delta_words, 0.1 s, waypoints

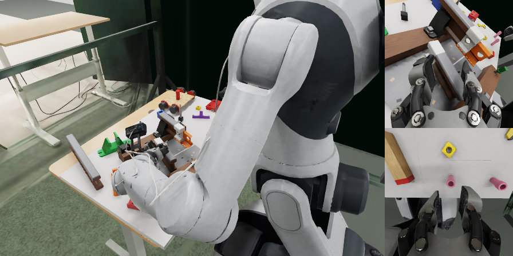R 219 622 913, -21 97 13, 55 0 84, 36. L -115 596 688, 17 31 93, 91 -41 -3, 45. Camera 698, 0 60 80, 100 0 0

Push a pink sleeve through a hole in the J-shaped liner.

R right 1 away 1 tipright 1 open 1 L right 0 tipaway 0 open 1
